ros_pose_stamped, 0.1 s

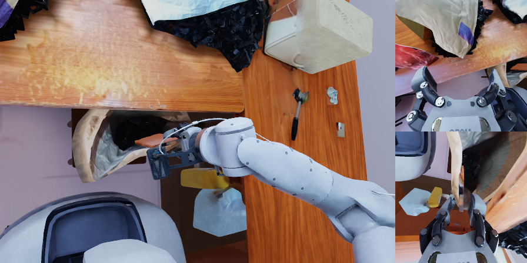R 348 -119 294, 10 12 -99, 96 26 13, 38. L 452 342 495, 77 -22 -60, -28 -96 0, 126. Camera 308 202 1003, 9 -48 -87, -5 -87 48
right_pose: {position: {x: 0.3481, y: -0.1188, z: 0.2945}, orientation: {x: 0.604, y: 0.793, z: 0.077, w: 0.003}}
right_gripper: {position: 0.0377}
left_pose: {position: {x: 0.4523, y: 0.3418, z: 0.4948}, orientation: {x: 0.887, y: -0.126, z: 0.440, w: 0.060}}
left_gripper: {position: 0.1262}

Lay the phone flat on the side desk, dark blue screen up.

right_pose: {position: {x: 0.3491, y: -0.1178, z: 0.2878}, orientation: {x: 0.604, y: 0.794, z: 0.077, w: 0.005}}
right_gripper: {position: 0.0370}
